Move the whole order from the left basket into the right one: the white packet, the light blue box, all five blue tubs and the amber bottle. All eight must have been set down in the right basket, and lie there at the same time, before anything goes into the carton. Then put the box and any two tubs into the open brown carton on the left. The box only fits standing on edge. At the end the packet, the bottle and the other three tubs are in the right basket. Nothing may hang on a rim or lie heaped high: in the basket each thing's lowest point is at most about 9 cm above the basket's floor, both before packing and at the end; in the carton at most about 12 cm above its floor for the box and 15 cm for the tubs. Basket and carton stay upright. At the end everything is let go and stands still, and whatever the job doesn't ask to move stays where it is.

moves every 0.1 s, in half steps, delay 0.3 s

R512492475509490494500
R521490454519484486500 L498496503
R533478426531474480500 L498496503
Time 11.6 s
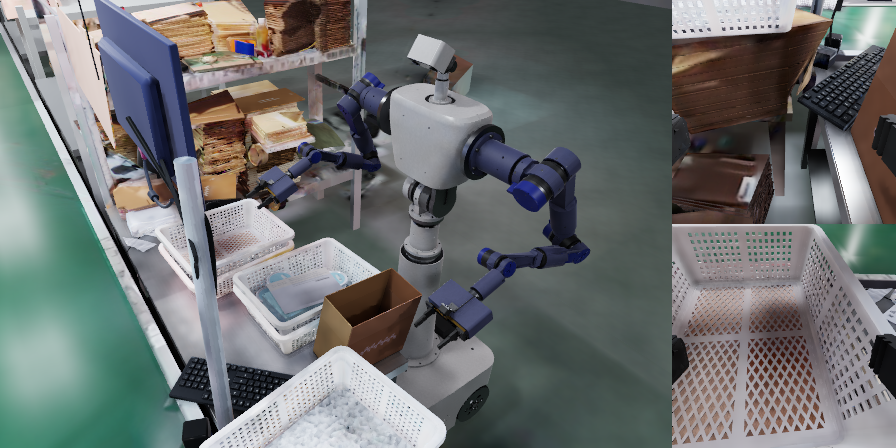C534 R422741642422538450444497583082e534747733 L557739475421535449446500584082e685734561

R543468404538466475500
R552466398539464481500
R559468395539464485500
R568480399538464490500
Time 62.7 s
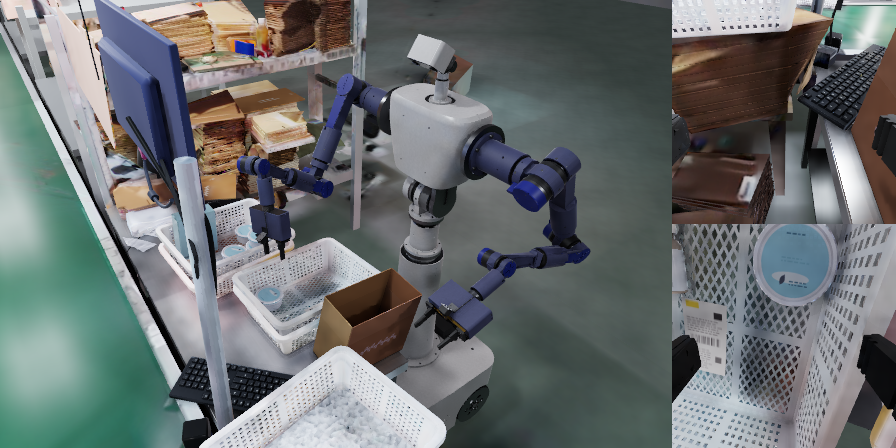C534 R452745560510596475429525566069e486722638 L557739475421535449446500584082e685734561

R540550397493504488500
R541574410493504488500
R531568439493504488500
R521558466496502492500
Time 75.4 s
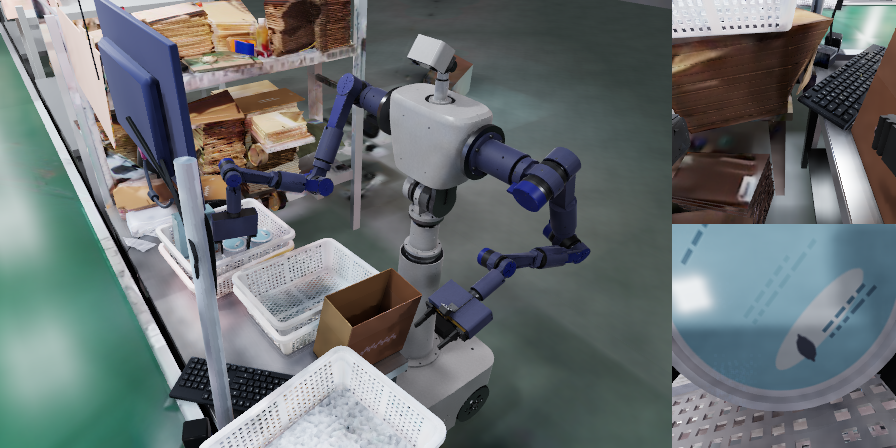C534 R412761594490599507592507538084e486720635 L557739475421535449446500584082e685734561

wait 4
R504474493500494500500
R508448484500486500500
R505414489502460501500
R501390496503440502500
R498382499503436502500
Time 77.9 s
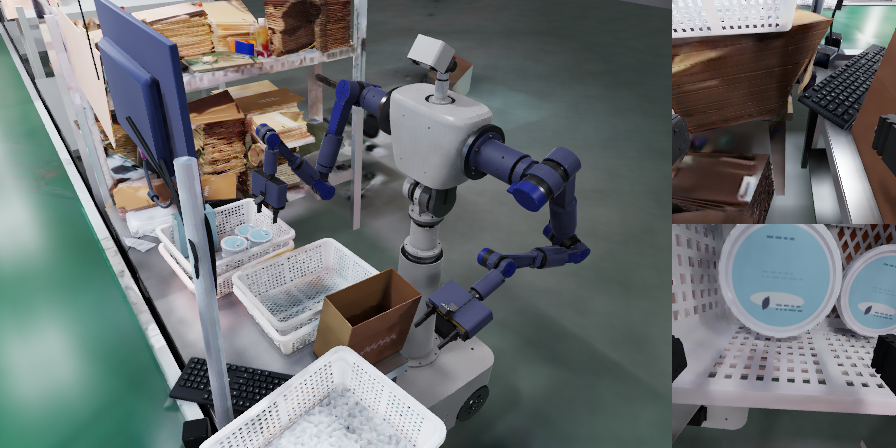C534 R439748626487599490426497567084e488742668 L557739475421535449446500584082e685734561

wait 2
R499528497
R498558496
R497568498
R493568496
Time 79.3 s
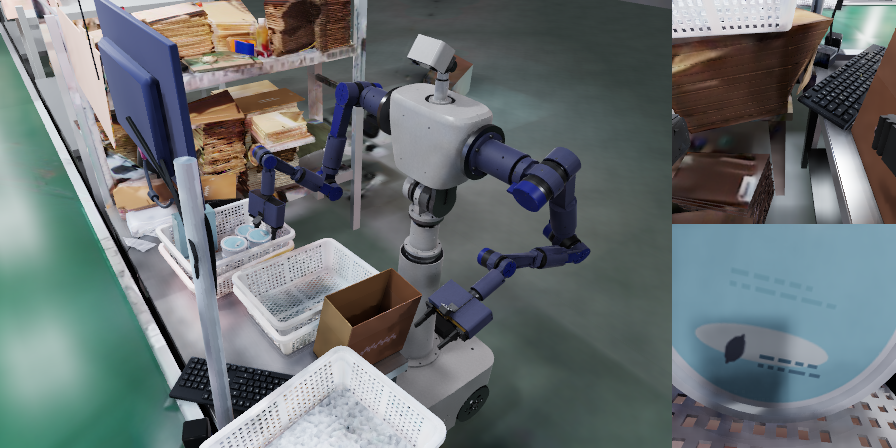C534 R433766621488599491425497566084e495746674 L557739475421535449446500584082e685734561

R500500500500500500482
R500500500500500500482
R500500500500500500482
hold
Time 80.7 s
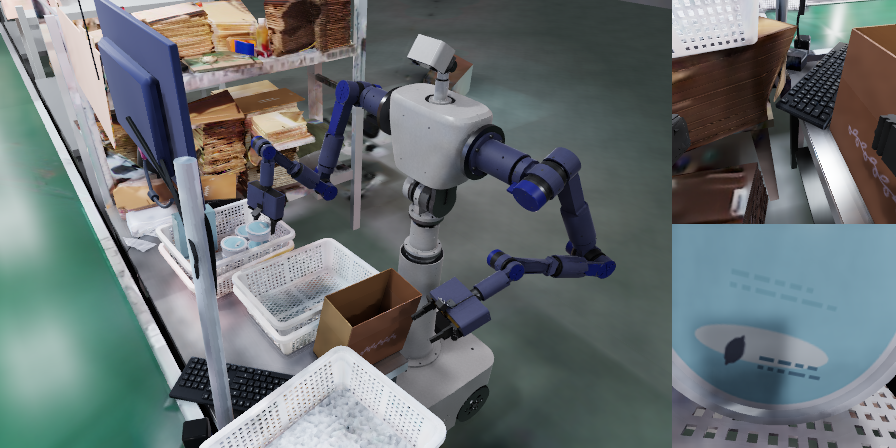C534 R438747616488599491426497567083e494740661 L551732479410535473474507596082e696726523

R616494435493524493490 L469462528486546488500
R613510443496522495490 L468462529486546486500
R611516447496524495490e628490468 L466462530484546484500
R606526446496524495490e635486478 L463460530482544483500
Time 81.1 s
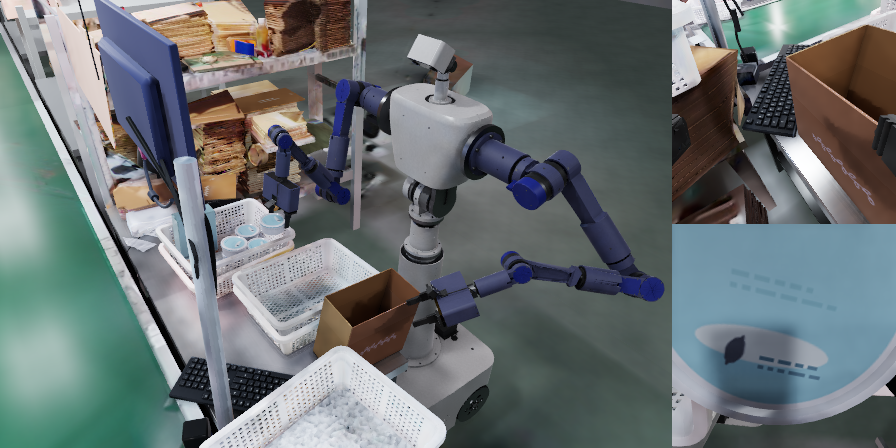C534 R456741606489599490436501577083e507736647 L545724485408540499505515599082e696709487

R608538447497522493490 L462458532483540482500
R596554447496518495490 L456454540483540479500
R588572448498516496490 L455456552482540476500
R559592458499508497490 L455464559480536472500
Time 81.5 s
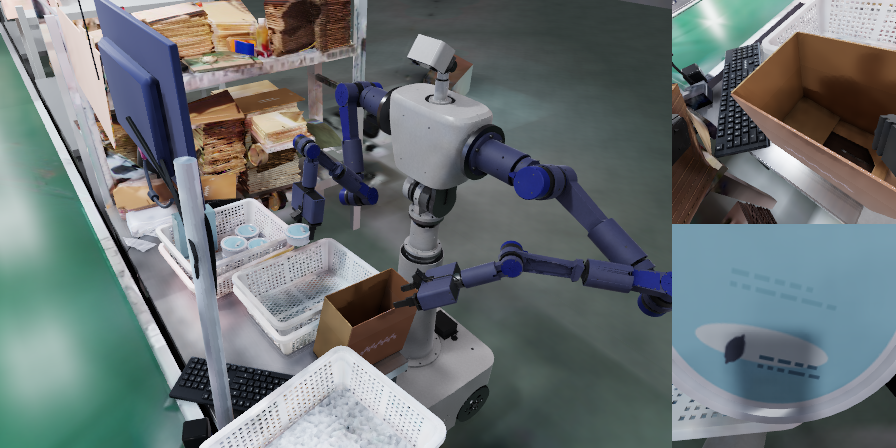C534 R478746594490599489452505588083e531735644 L538719493419554523541523588082e679690458

R535608466 L455470564480532469500
R521604476e499528548 L455476574475528466500
R515594481e484528542 L455480578472524462500
R505568489 L456490579472518459500
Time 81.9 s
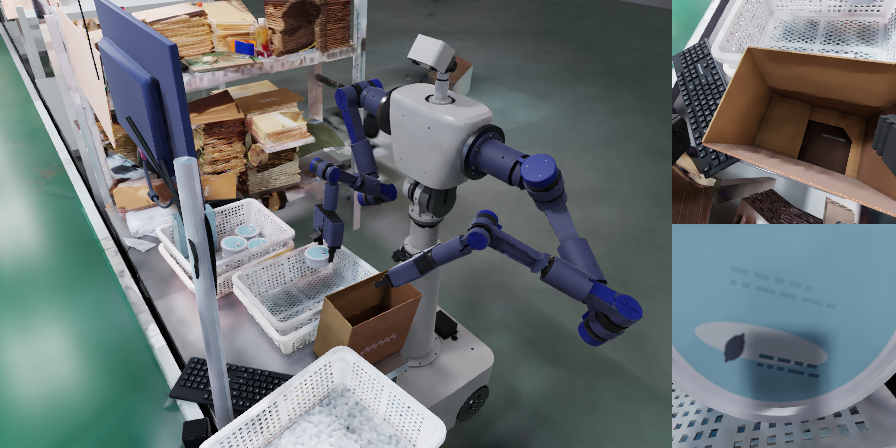C534 R491765584491599488459507591083e544737650 L529713505442574534568520571082e643693449

R503546495 L459496583470512458500
R500522500500502500514 L462500585467506459500
R500504500e484508509 L466508586466500458500
Re480508508 L473510576472498467500
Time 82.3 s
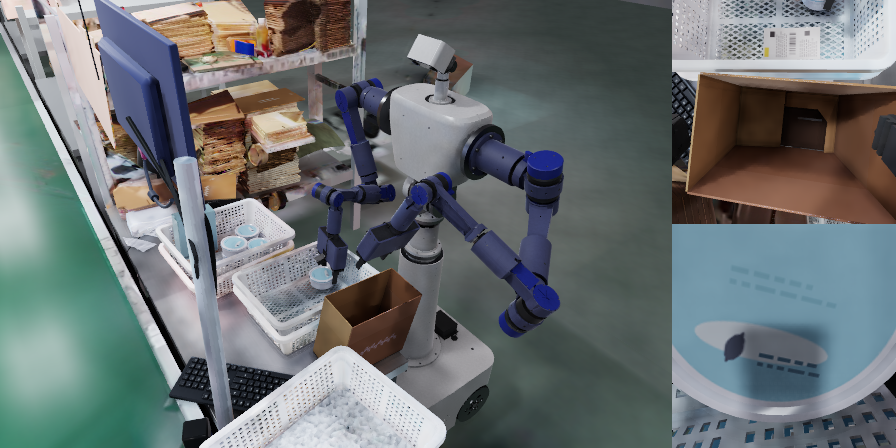C534 R494781581491599488459507591083e543741657 L519712523477595520581507559082e593681455

L478508558476496474500
L490504532487498487500
L498500511
hold
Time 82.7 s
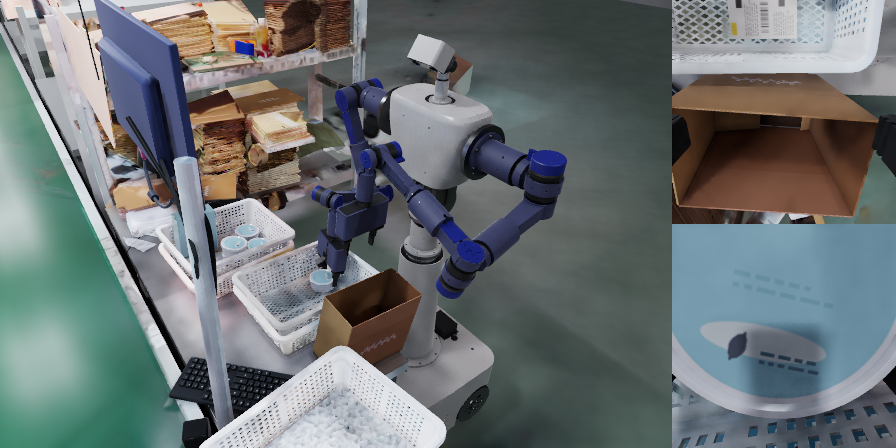C534 R494781581491599488460507591084e542742658 L514714536499600501580500560082e569670468

hold
R508476506
R517452511
R501418513502500497500
R485390512
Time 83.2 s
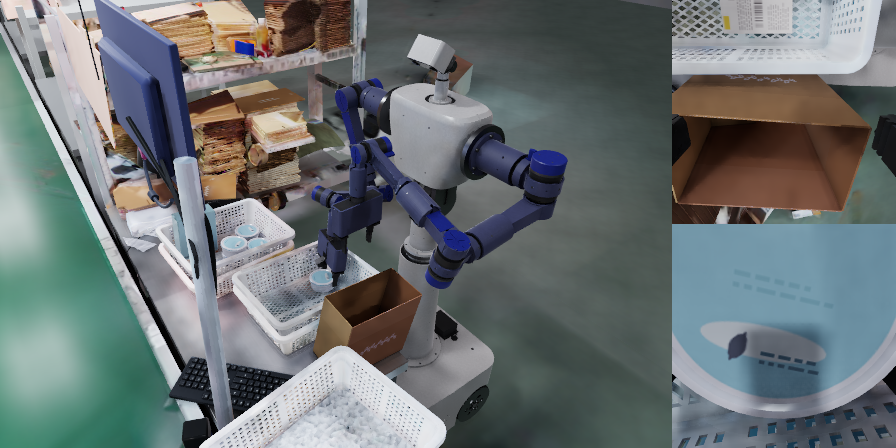C534 R494780582491599489460507591084e542741657 L514714538501600500580499560082e564668473

R443400510502502497500e435478442 L492520512500504500500
R409424514503504495500e416478441 L483542525502506501500
R386442515504504498500 L474570543502510501500
R380456513502502497500 L467586550502512501500
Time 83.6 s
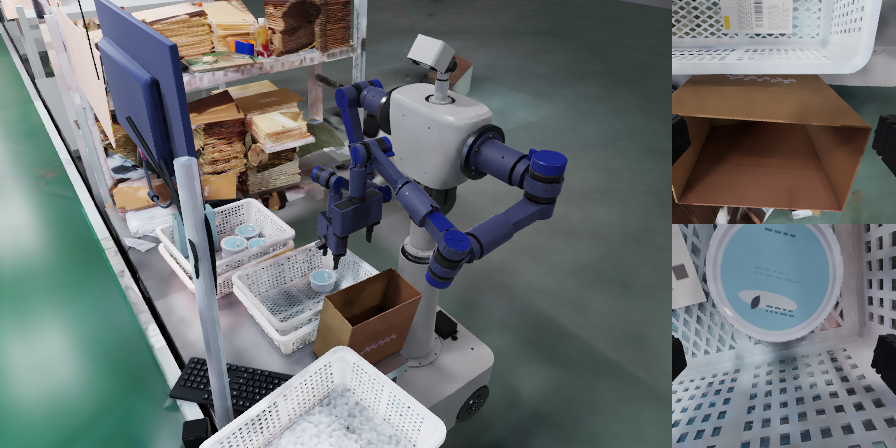C534 R488758585494599491460506591084e533737648 L512716539500600500581501559082e563671475

R376466516502502497500 L465592556502512501500
R376472516504502498500 L465594556502512501500
R376474516504502498500 L465596556502514501500
R375474515502504497500e421454466 L464596558502514501500
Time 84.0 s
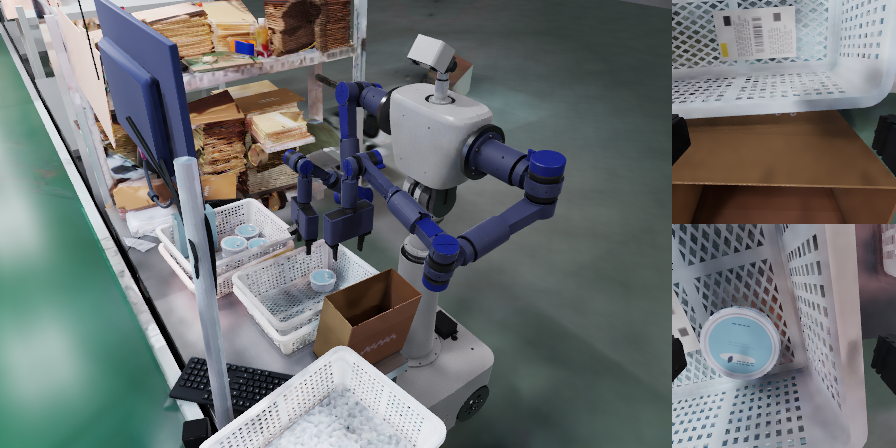C534 R466750588496600493461505592084e517732640 L506732547499600501585501553082e560678481

R376474516502504497500e423446468 L464594558502512501500
R376472516502502497500 L467594557502512501500
R373472516502502497500 L474574545502510501500
R376474516502502497500 L482554534502508501500
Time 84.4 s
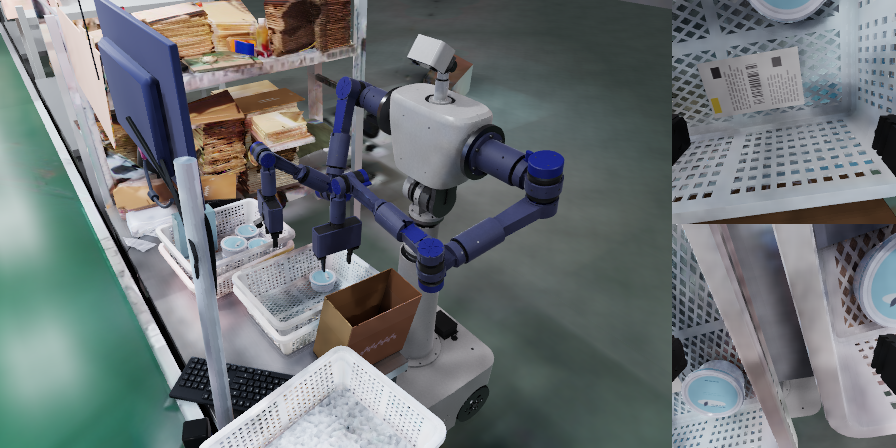C534 R439745591499600496463503593084e497724635 L497753559498600502590501544082e556688492

R373482516505502496500 L489528519
R373488516505502496500e411420500 L498506506
R412512513e443446503
R448530509502502497500
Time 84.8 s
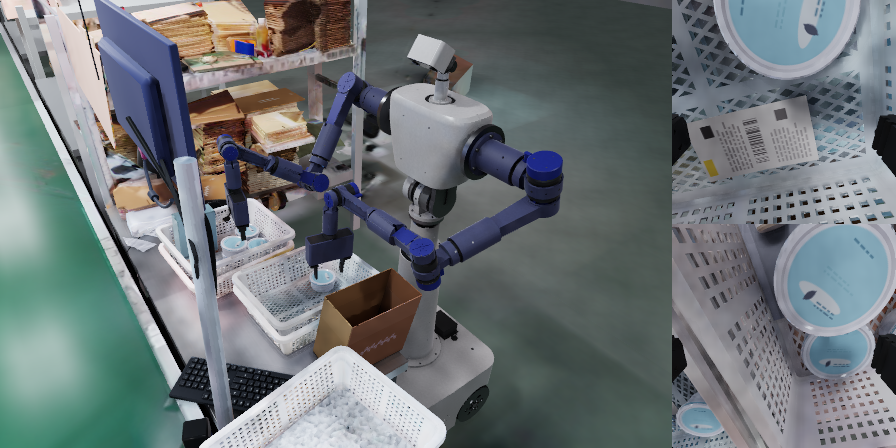C534 R409741595502600499464501593084e477710633 L493765566497600503592501539082e554694500

R476520503
R494504501
hold
hold
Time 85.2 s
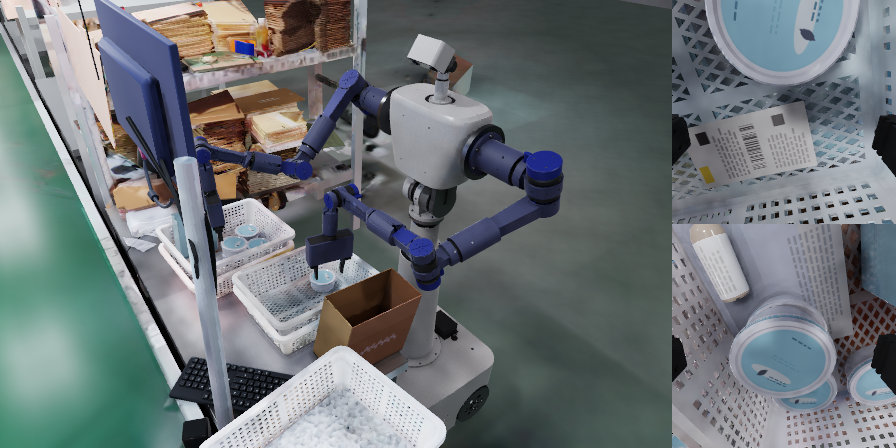C534 R398745597504600501464500593084e469703634 L493765566497600503592501539082e554695501

hold
R503526499497502505500 L498528506500498500500
R506552499491504511500 L495554511499496502500
R507566500494502506500 L499564512
R504564501 L500564507
R518548505 L493548517
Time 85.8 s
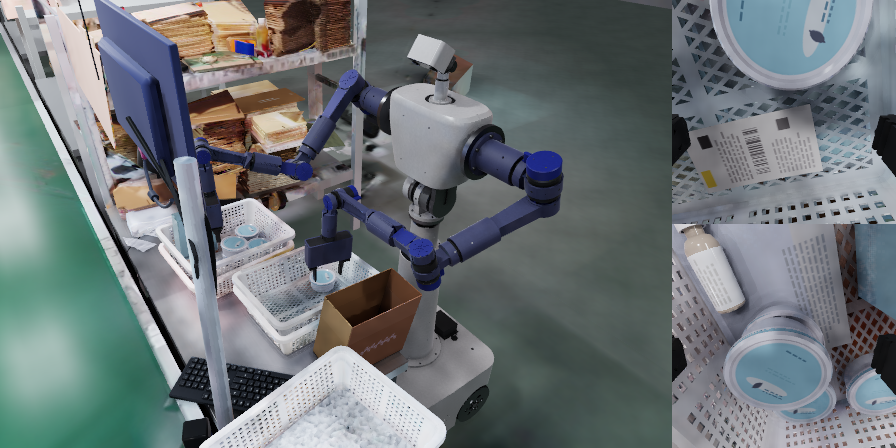C534 R398749597499600498466502594084e470706635 L492770567496600502592503540082e555697502

R532534510 L489532531
R530520508 L488516533
R526508508 L489506527
R520504506 L492500519
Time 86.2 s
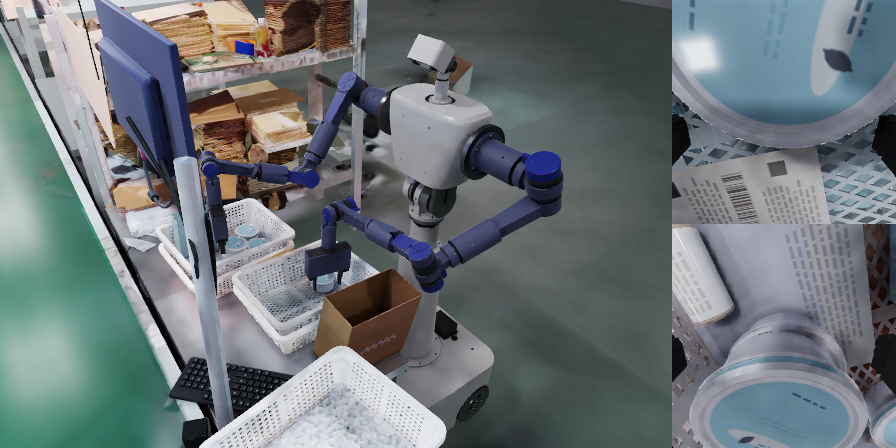C534 R402760598499600497466503594084e476714637 L491781571496600502591503541082e555701508

R516502506 L494502516
R509502504500500500481 L496502509500500500482
R502502501500500500481 L501500503500500500482
R500500500500500500482 L500500500500500500484
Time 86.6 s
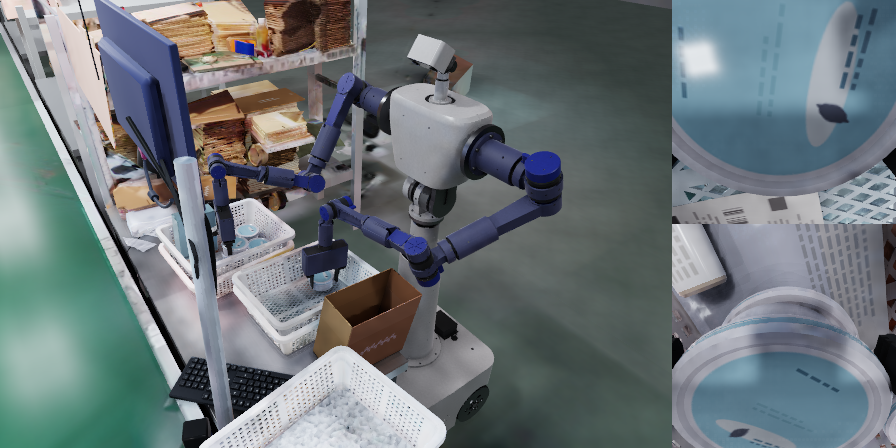C534 R406761599499600497467503594084e480718637 L489781575496600502591503541082e554702513

R500500500500500500482 L500500500500500500484
R500500500500500500482 L500500500500500500484
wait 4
R503474502 L501472498
R507448504 L502444497
R527424506500490500490 L509416482
R546408507500482500490 L518396469
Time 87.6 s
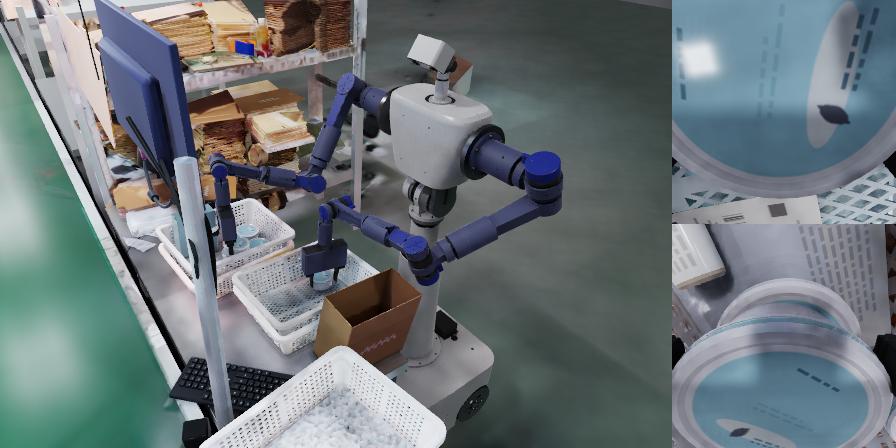C534 R407760600500600497467503594083e480718637 L490780576497600502592502540081e554701512

R575436485501480498490 L528398447501494503490
R601466469501478498490 L533406433500488507490
R611484461501478498490 L537418419498486511490
R610496458501480498490e585510470 L540426411498484511490
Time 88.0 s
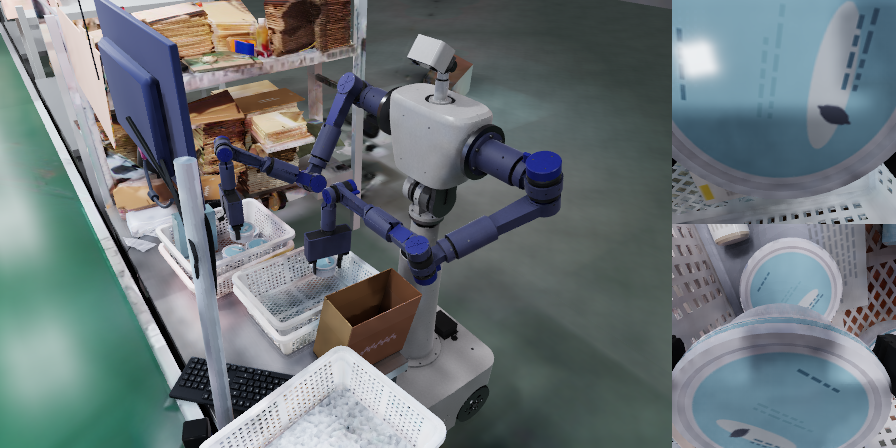C534 R420743598500600497455503589083e485718634 L495757568495600503590503543081e556696501

R612500455499480497490e592506468 L542434405499482512490
R613500453499480497490 L544438402498480513490
R612504455501480498490 L546440399498478513490
R611506457501480498490 L545442400498480513490
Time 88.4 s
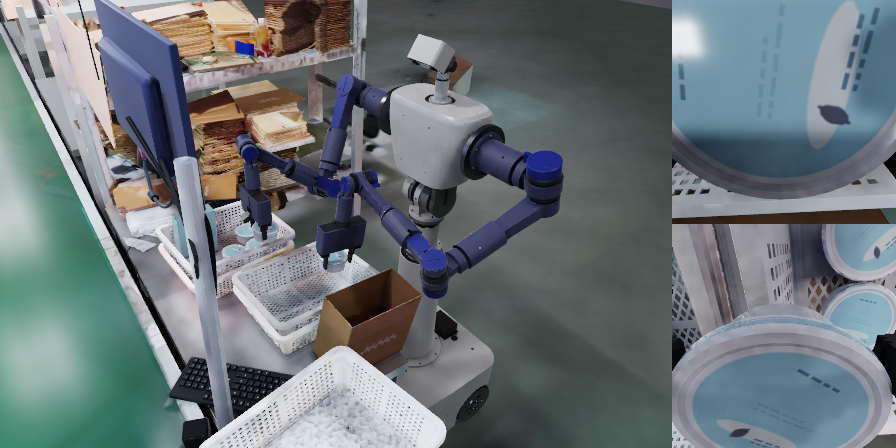C534 R444741589502600498441503581083e500720630 L504741549486599500583511554081e564695484

R608518457499478497490 L546444403498480513490
R607530459499476497490 L547444401498480513490
R594558464502476497490 L548448397498480513490
R578580470502476497490 L548454397498478513490
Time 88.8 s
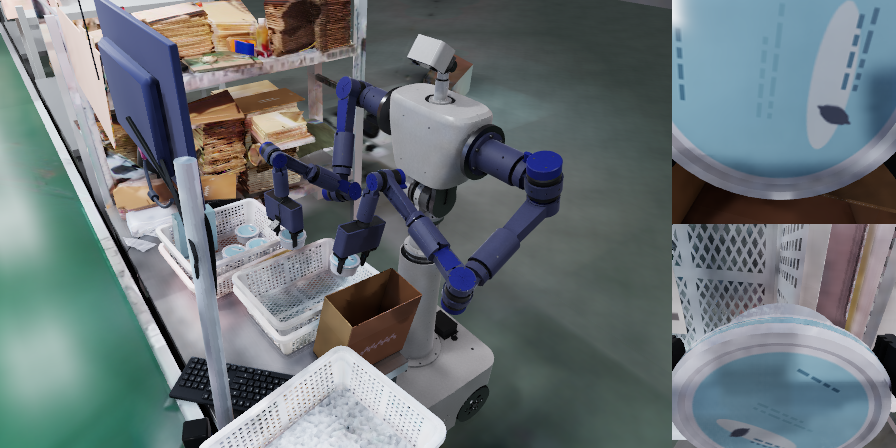C534 R467744580504600499429503570083e515723630 L513728528476597496572520566081e578695469

R552600480501478498490 L542502412499482512490
R531614490501480498490 L536548428500488507490
R521604495501482498490e494538544 L515588460501494503490
R515592496501486498490e485532540 L493616488
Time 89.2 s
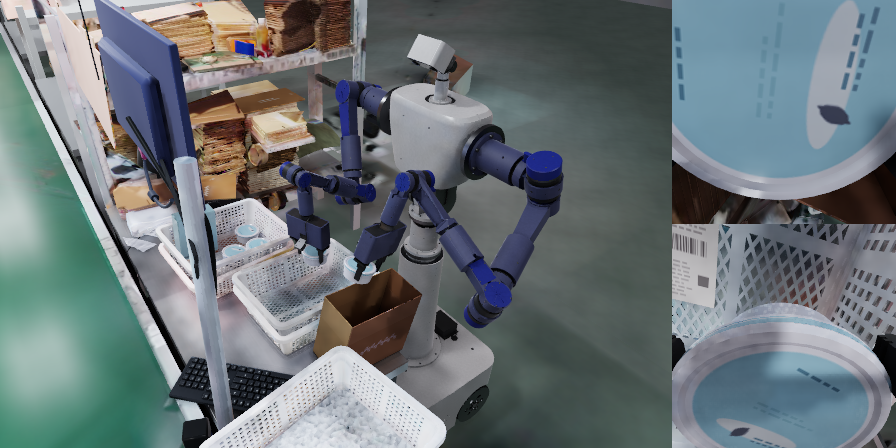C534 R481759574505600500419504558083e523728634 L521722510468594491561527575081e592697460

R506564499501494498490 L484622502
R503542499 L482622505
R501520498500500500514 L471614500
R502504501e486506510 L464608493
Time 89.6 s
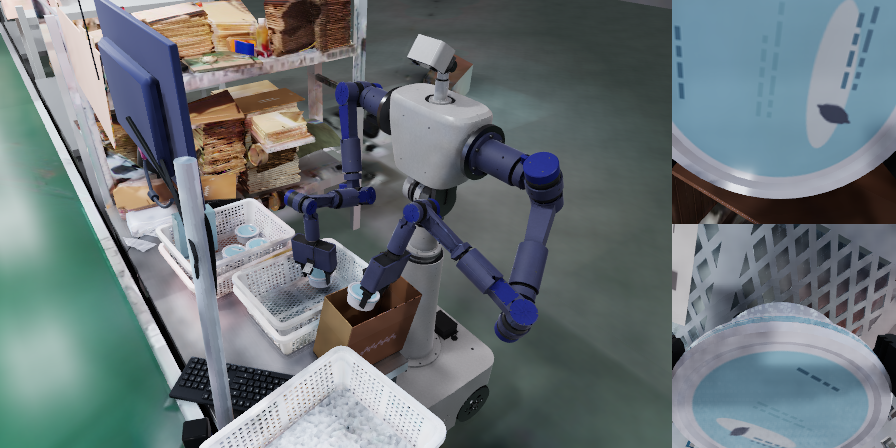C534 R484779573506600502413504550083e524734641 L522744505467594491559528576081e606707459

R500500500e482506509 L465596488
L466586489
L477574494
L487564501
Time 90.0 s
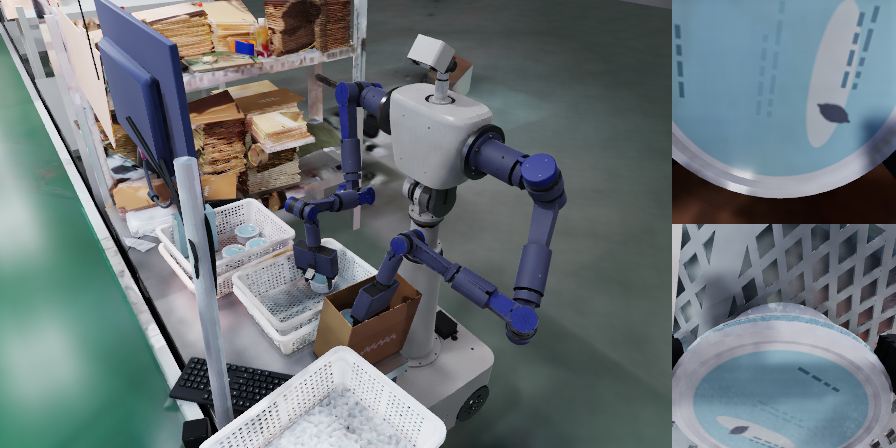C534 R484781573506600501414505550084e523735642 L514769503468594491559528576080e610716464

L492550502
L494536501
Re486504507 L497518501500500500514
Re486504507
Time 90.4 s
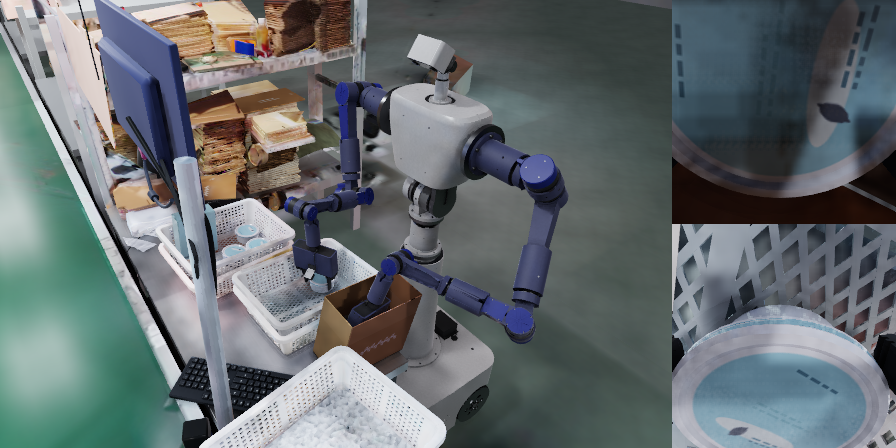C534 R484781573506600501414504550084e522735643 L511781502468594491559528576080e610720467

hold
hold
hold
hold
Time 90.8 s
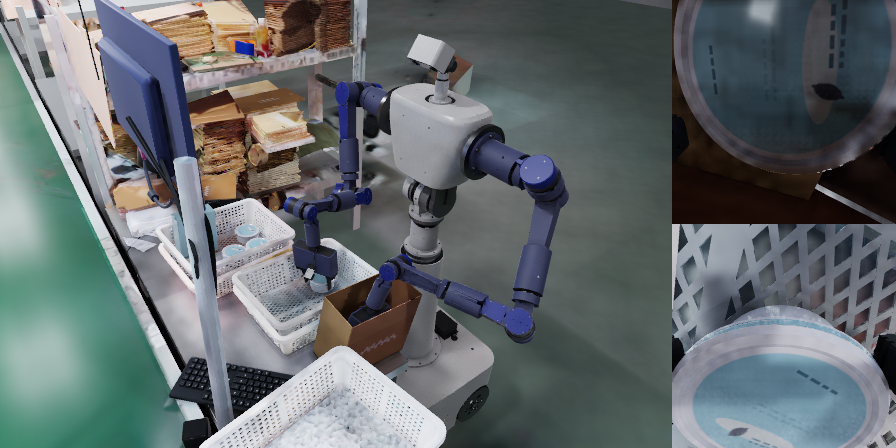C534 R484781573506600501414504550084e521736643 L511784502468594490558528576083e611721468

hold
hold
hold
hold
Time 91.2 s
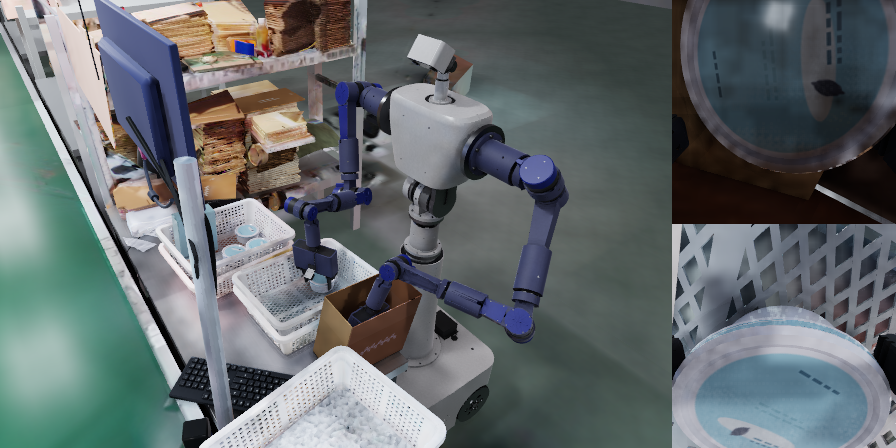C534 R484781573506600501413505550084e520735643 L510784502468594490559528576083e611721467

R494476491 L514476497
R488452485 L528452495
R480420487 L536418500499504494500
R475392490 L540390508499508490500
R448400513494504506500 L543388515503524473500
R423418535492508509500 L547394520505540457500
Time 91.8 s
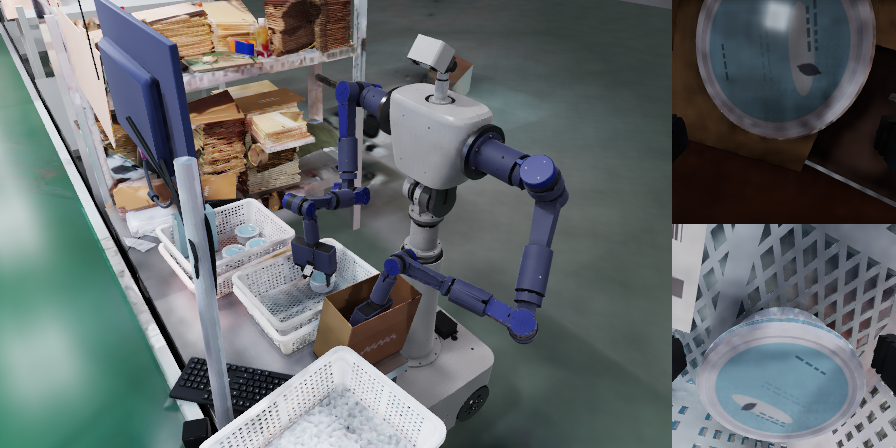C534 R482772571506600502413504550084e517733640 L516774503470595491560526575083e610718465

R409438550491510511500 L538382518505536460500
R402454560491512511500 L527372518504528469500
R399464565489512512500 L503384531501516484500
R396466565489512512500 L478394548
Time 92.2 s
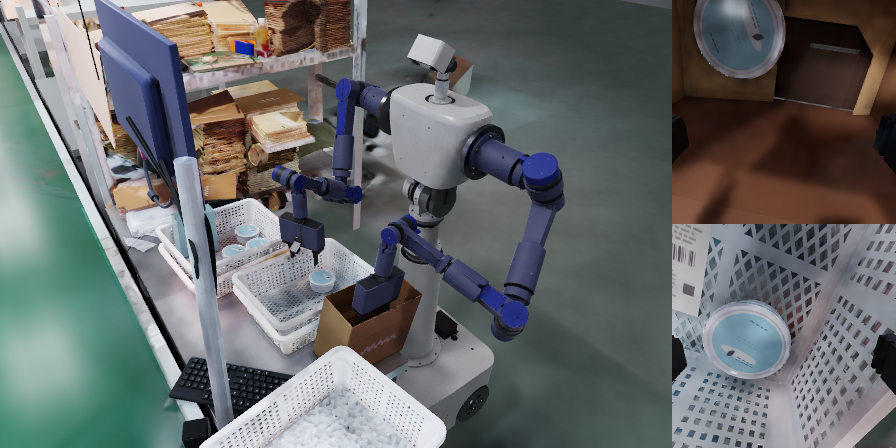C534 R468752576501600496416503554084e508730638 L526750507494600499580506560083e598708463

R399470565489512512500 L458446580501498503500
R399470565489512512500 L445494607501498506500e423484557
R398470566489512512500 L444520616502498504500e429494566
R398470566489512512500e460498517 L445530615502498504500
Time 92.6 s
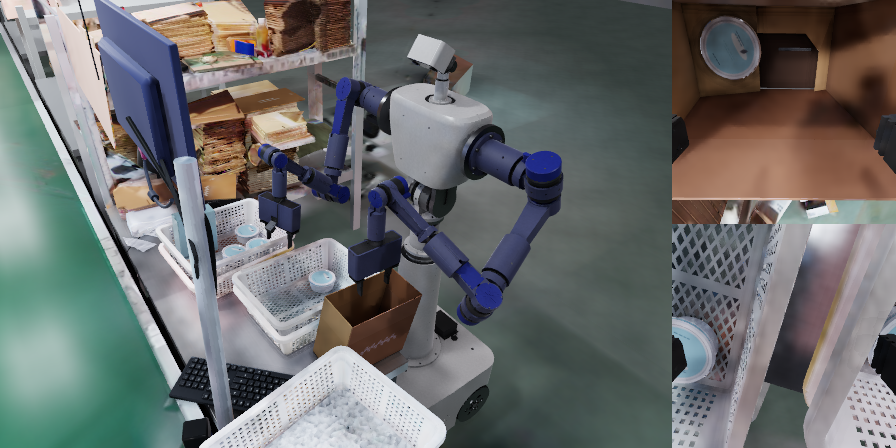C534 R447745590492599489421500561084e498732644 L522729517499600500583501555083e581698468

R395468567489512512500e461494512 L444536616502498504500
R398470566491512511500 L446538613
R398470566489512512500 L447550607501498503500
R398468566489512512500 L449564601501498506500
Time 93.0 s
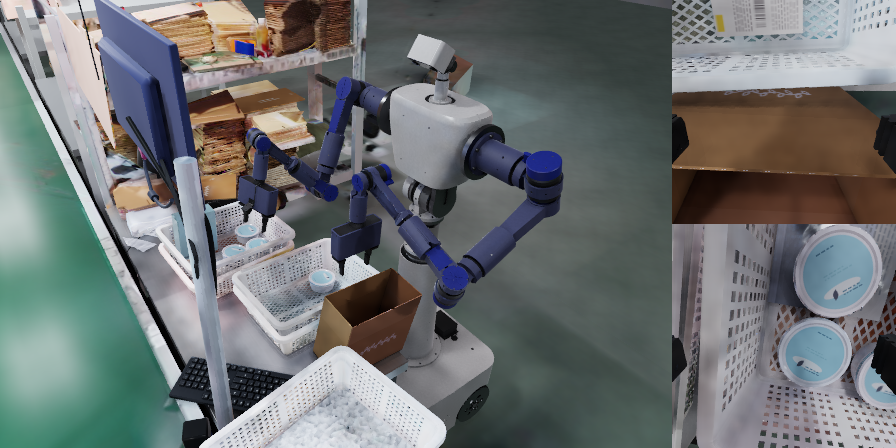C534 R422738606481596481427499568084e486732650 L508736545496600502582502557083e565698485

R400468566491512511500 L460586581e488542576
R400468566489512512500 L469604561500498500500e501552566
R419476552491510511500 L483592539
R440482539493508507500 L491574513
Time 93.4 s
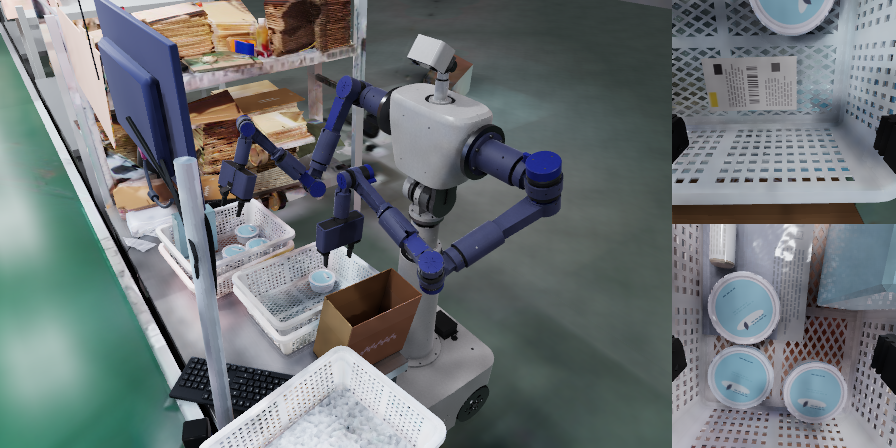C534 R402732618472593476433498574084e478730654 L498749563493600502581504558083e559701498

R469490520 L498540503
R491496506 L502512501
hold
hold
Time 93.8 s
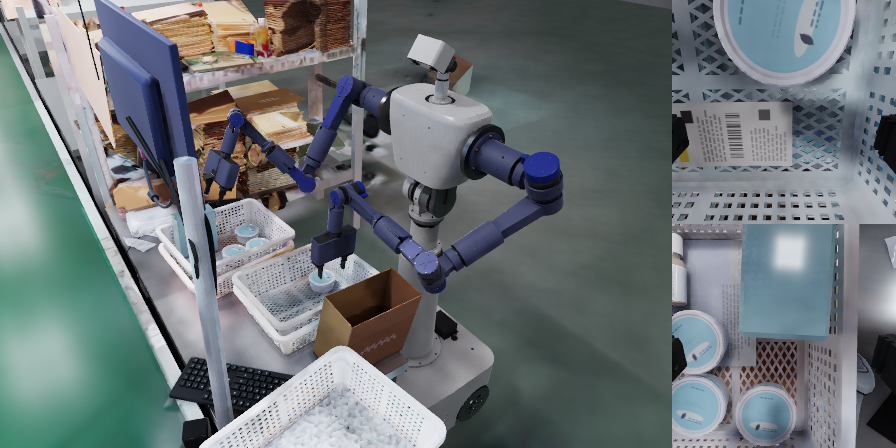C534 R389728628465590474438499578084e471728657 L496765568494600502581503559083e560708505

Le492476483
Le482452469
L498498496e479442467
Le480438469
hold
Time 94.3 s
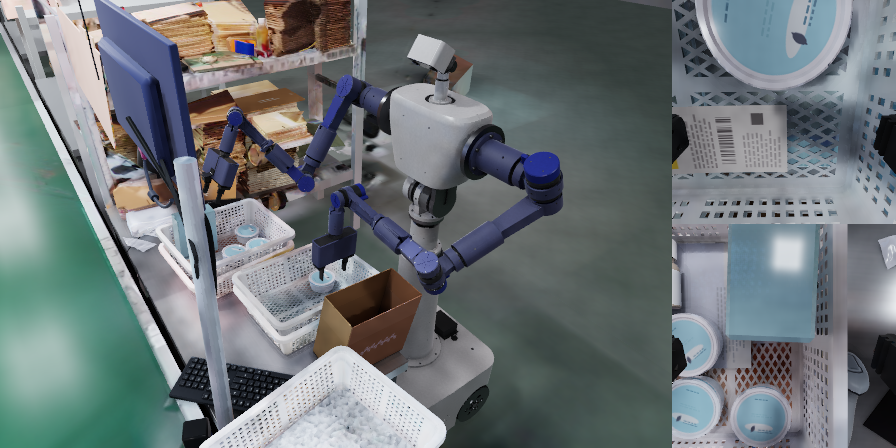C534 R389728628465590474438499578084e471728657 L496766568494600502581503558083e559705504

L502502497
hold
hold
hold
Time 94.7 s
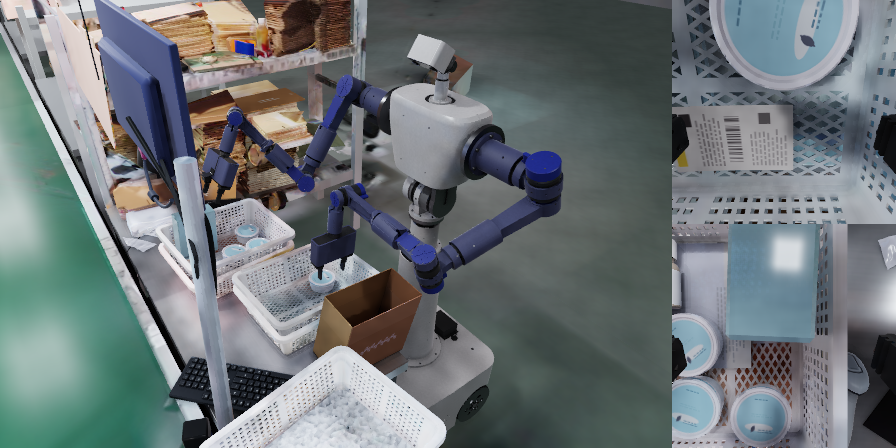C534 R389728628465590474438499578084e471728657 L495765568494600502581504558083e557699501

hold
hold
hold
hold
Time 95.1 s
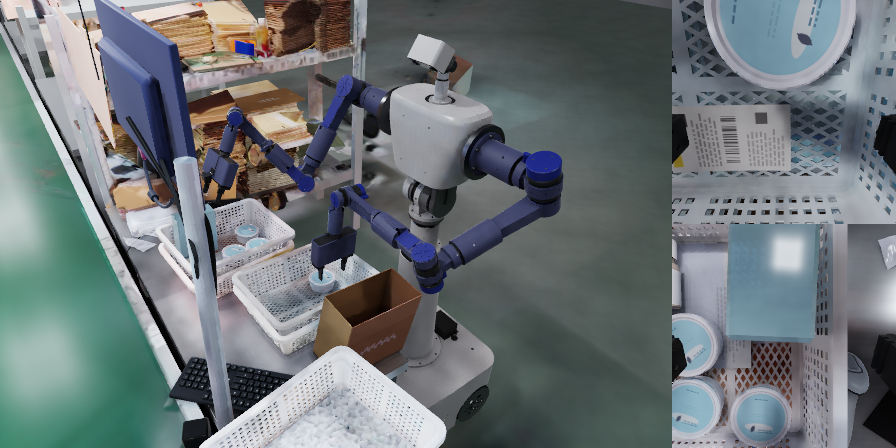C534 R389728628465590474438499578084e471728657 L496765568494600502581504558083e556697500

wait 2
R490522486503504499500 L496528502
R481542471503510499500 L492556502
R478552471501506498500 L494564501
R478558476501502498500 L496566502
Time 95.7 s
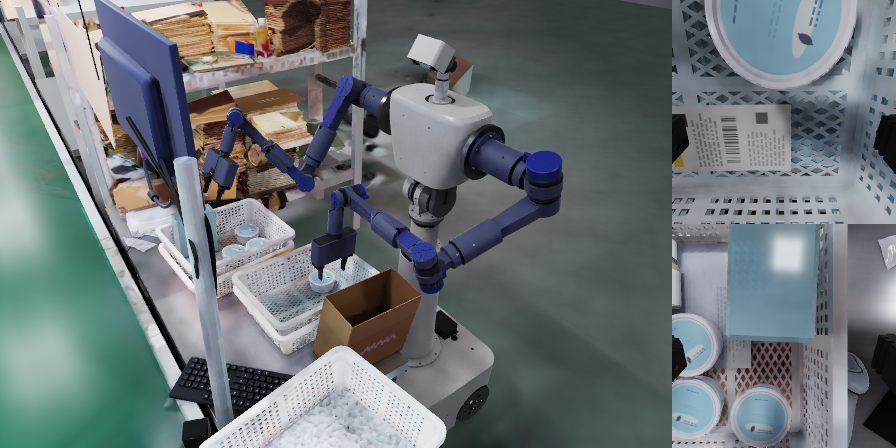C534 R387730625464590475439498579084e472728657 L495768568494600502581504559083e556698501

R483550486500502500492 L489548517
R486542488500500500492 L481532528
R493524496500500500460 L481516528
R498506499500502500460 L484504523
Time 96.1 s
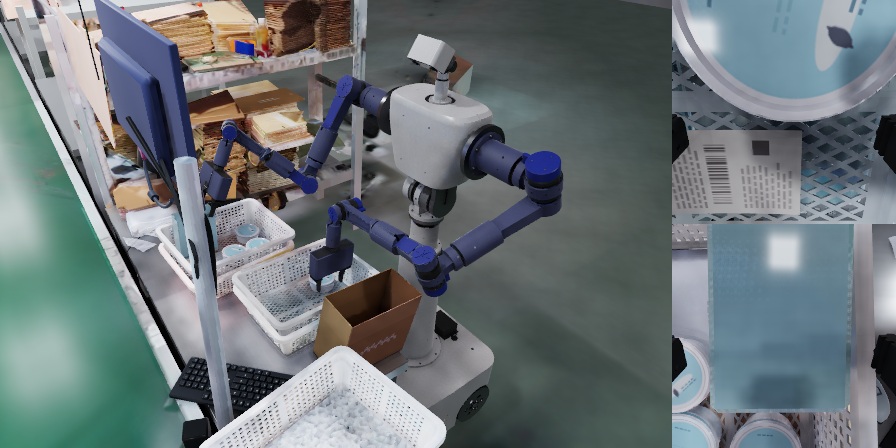C534 R382741621464590476441497581079e474729656 L492780569494600502581504559083e557702505

R500500500500502500460 L488500518
R500500500500500500460 L493500514
R500500500500500500460 L497500508500500500481
R500500500500500500460 L499500502500500500481
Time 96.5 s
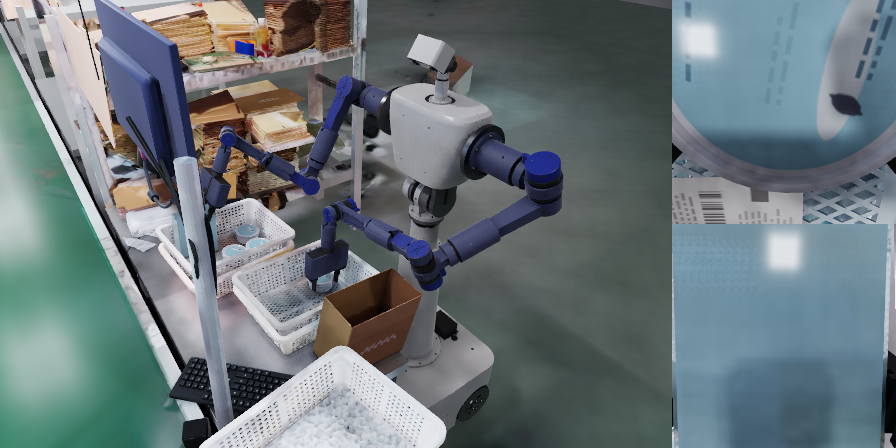C534 R382743620464590476441498581060e475730656 L489782573494600502581504559083e555702510

L500500500500500500485
L500500500500500500485
L499500502500502500485
hold
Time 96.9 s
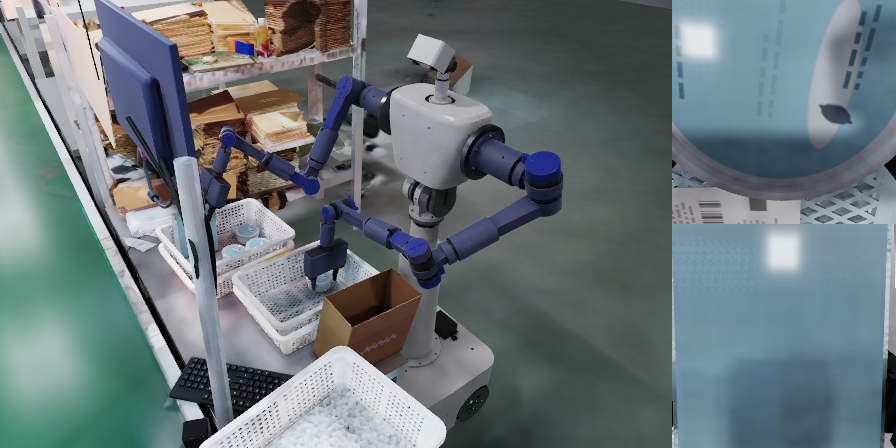C534 R382743620464590476441498581060e475730656 L489782574494600502581504559080e555702511

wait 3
R502472497 L501474498
R503444495 L501446498
R512412482 L503412492
R522388467 L506388487
